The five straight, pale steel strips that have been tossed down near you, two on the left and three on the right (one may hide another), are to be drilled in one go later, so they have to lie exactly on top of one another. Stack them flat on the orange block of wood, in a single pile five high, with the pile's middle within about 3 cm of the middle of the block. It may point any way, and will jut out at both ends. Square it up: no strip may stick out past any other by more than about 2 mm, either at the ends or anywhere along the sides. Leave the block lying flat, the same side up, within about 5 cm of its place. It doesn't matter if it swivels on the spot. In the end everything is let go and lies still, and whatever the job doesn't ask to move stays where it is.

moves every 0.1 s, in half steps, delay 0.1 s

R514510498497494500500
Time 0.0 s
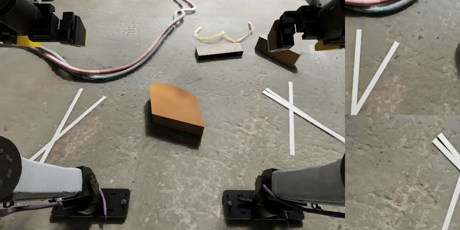C556 R570566336501589547600499501094 L435565339503588548600498498094

R530518498493490499500
R562542495483476499489
R583560491476462499489
R600574489470448499485
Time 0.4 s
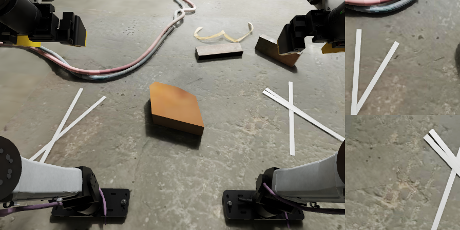C556 R578569336501591542600498502087 L435565339503588548600498498094

R602574486470438497491
R601570488472432496486
R602564486475430493490
R605564486475430490486
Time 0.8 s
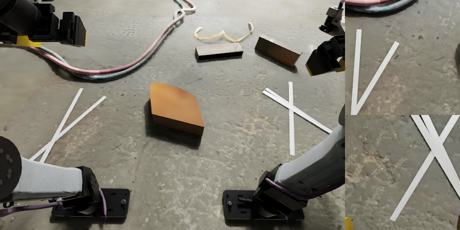C556 R599583335494597524597500524069 L435565339503588548600498498094

R610566482473432486491
R612566481472434483487
R611564478472438483491
R589548481478448486492
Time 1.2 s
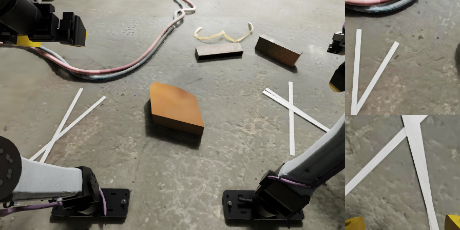C556 R618595334495599509586500550052 L435565339503588548600498498094

R568532485483458486500
R536512490490472490500
R518500494495482493500
R507496495497490498500
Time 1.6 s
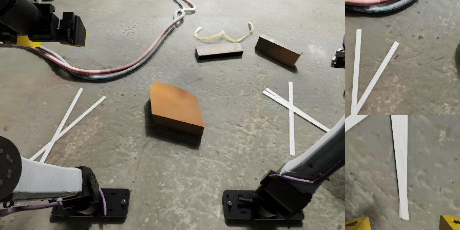C556 R629601333501600501576499565047 L435565339503588548600498498094

R502496494497494500500
R499496494
R499496494
R499496494
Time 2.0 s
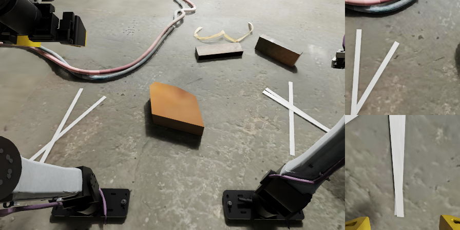C556 R629601333502600501574498567047 L435565339503588548600498498094

R495500493
R495502493
R494504495
R495504496
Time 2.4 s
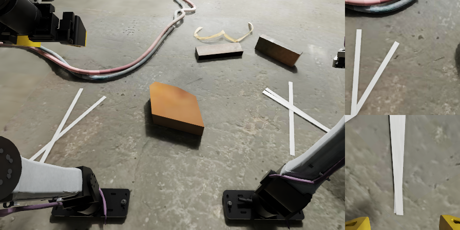C556 R630600333502600501573498568047 L435565339503588548600498498094

hold
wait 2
R502516497
R505534491
R510576480500504500500
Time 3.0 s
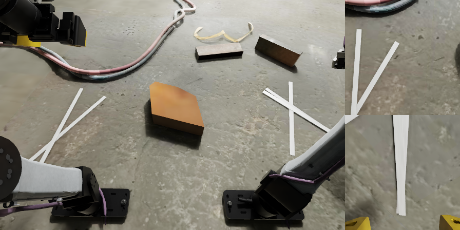C556 R629601332500600499573500568047 L435565339503588548600498498094

R518602474
R526616477508504493500
R535612487513502487500
R536598503516502482500
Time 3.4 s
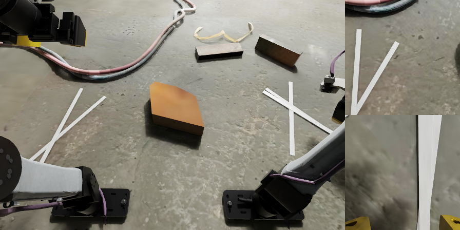C556 R628621325493600493575510565047 L435565339503588548600498498094

R535588514515500484500
R528570522512498484500
R522558520510498487500
R515548514507498491500
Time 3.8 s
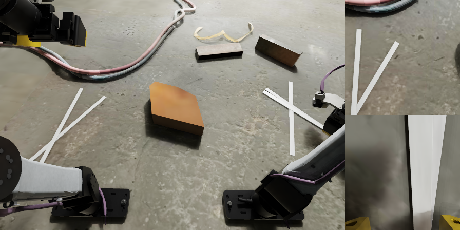C556 R631634324497600497576504565047 L435565339503588548600498498094

R511540511505498494500
R508532509504498495500
R505528507
R503528505
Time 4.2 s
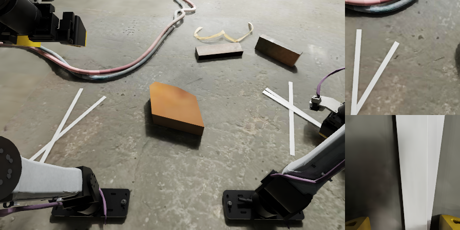C556 R632638324499600498576502565047 L435565339503588548600498498094

R503528505
R503528505
R503528505
R503528505
R503528505
R503528505
R503528505
R503528505
R503528505
R503528505
R503528505
R503528505
R503518505
R503510505
R503510505502500497460
R503510505502500497460
R500510503501500498475
R496510499499500502487
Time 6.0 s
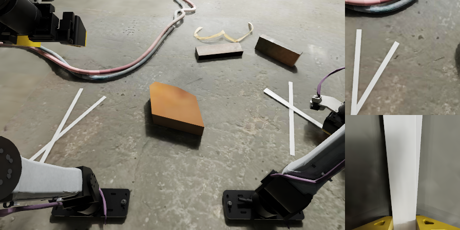C556 R633638326501600500576499565014 L435565339503588548600498498094

R496510499499500502487
R496510499499500502487
R496510499
R496510499
R497510498
R497508498
R497508498
R497508498
R497508498
R497508498
R497508498
R497508498
R497508498
R496508499
R496508499
R497496498 L488512496494500501500
R497482498 L477522490490502500500
R497448498 L450552476479502501487
R497412498 L430580463467506500487
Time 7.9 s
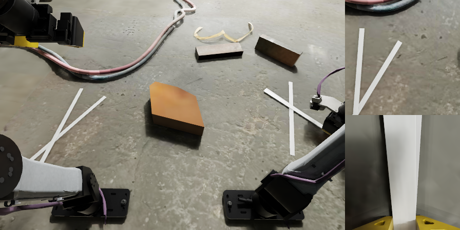C556 R633638325501600500576499565014 L432566339502588547600499499091

R476386501500496500490 L419602451457510500482
R460370512505492497490 L415606449454516500489
R412376518505482497490 L416606445453518499483
R375386527508476496490 L415604443454520500488
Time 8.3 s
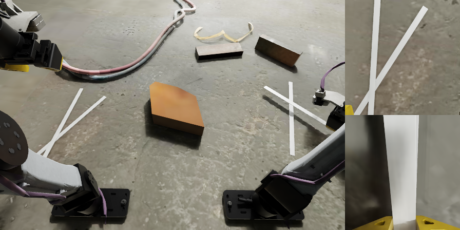C556 R629629325499600497574503567014 L417581333501596528600499502069

R347404527507472498490 L416600442454518500484
R333422519504474501490 L416596442456518501490
R337428517504476501490 L433574455465516503491
R341430518504478501490 L452556465472514503500
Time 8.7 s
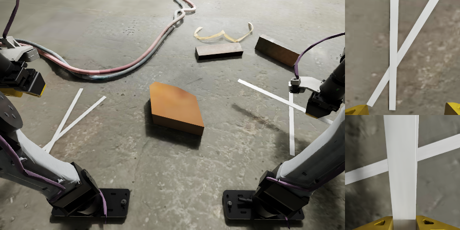C556 R606618331501600498560501580014 L402597326502600507600498498050

R341432518507480501490 L476530476483512502500
R341434518507480501490 L492514481490508500500
R339442514506482502490 L500508484492506497500
R341446512506482502490 L504506485492504497500
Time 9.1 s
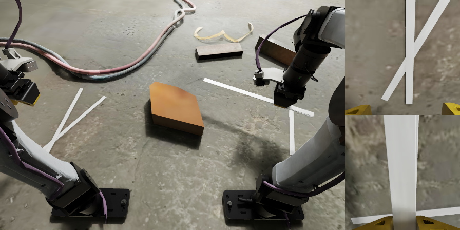C556 R579613336502600498543501590014 L397601324500600500600500494047

R342450516506484502490 L507506485494504495500
R342446523510484503490 L507506485494502495500
R343448529510484503490 L507506485494502495500
R343456529508484503490 L507504488494500495500
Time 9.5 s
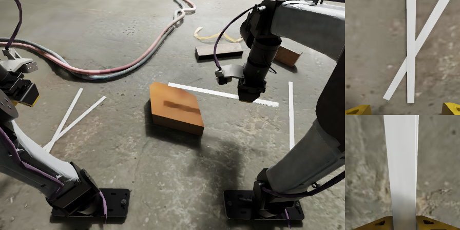C556 R552609339503600498527502596014 L397601323500600500600500492047

R341460528506484505490 L507504491495500496500
R342458526506482505490 L505502494
R348454526505482507490 L502502497
R352454524505482507490
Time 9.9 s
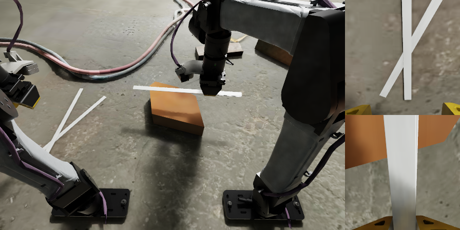C556 R525608344504600498511501599014 L398602322501600498600498492047

R386458515505488507490
R419460506503492505490
R462462496
R486460499502502507490
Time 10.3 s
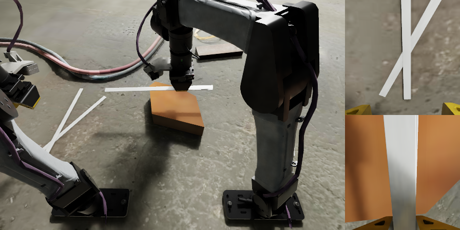C556 R506607348504600500500500600014 L398602322502600497600498492047

R497462498502504507490
R496464499504504508490
R493464502507504508490
R492464504507504508490
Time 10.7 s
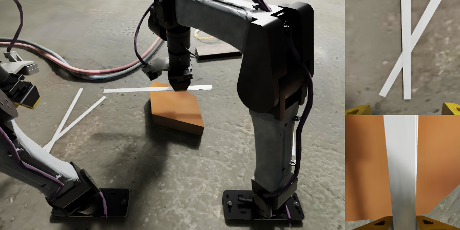C556 R506606347505600498500502600014 L398602322502600497600498492047

R492468504507504508490
R494474501505502507490
R497482498
R498484496
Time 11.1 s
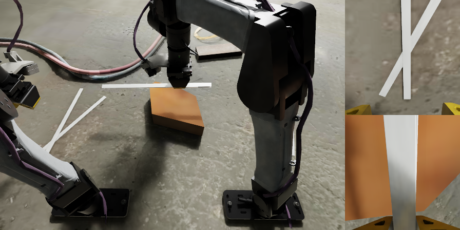C556 R505604348503600500501500600014 L398602322502600497600498492047

R498486499
R498486499
R499492502
hold
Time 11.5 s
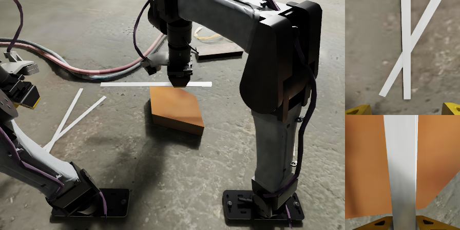C556 R505602347501600501502499600014 L398602322502600497600498492047

hold
R499504502
R499504502
R499504502
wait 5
R504510501 L503512510
R513518500 L504524518
R531538499 L508554542
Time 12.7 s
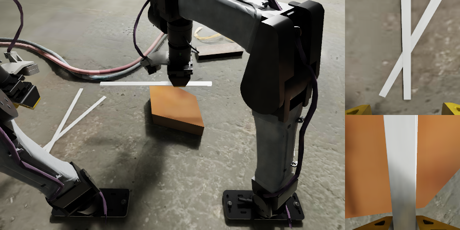C556 R505602347501600501502499600014 L398603322502600497600498492047

R548550497 L510578561
R557554499 L513596581
R555552505 L511602590505498504500
R542550508506496505490 L504602582508496506500
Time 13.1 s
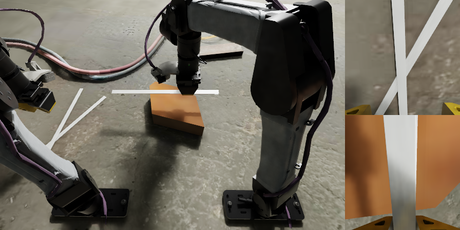C556 R513611346503600498504502600014 L400616328504600493599495491047

R534550509506494505490 L501600570509496507500
R518544509505494504490 L497588549511496506500
R508536506505494504490 L494574536511498506500
R499524504505496504490 L492552529511498506500
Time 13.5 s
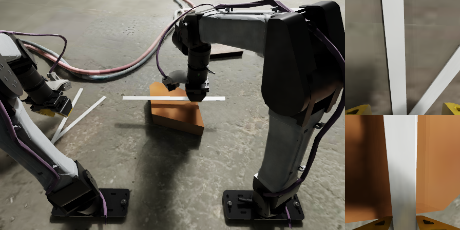C556 R519619346502600499503501600014 L402633335504600493600495491047

R500522500 L495538526509498505500
R502514497 L497530523509500505500
R504510495 L501528518505500504500
R504506495 L503522512
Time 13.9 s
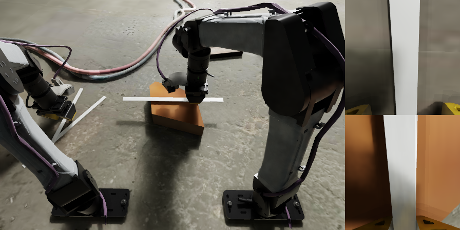C556 R518621347501600501503499600014 L401640337502600495600497492047

R506506492 L503516512
R505506491 L503516512
R505506491 L504516511
R506502492 L505516509
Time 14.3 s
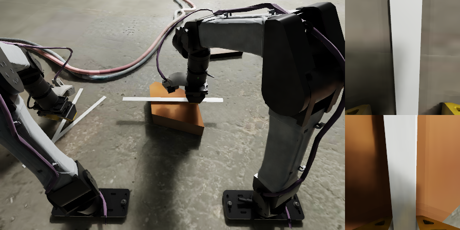C556 R518622347501600501502499600014 L400641337502600496600498492047

R504500495 L505516509
L505516509
L505516509
L505516509
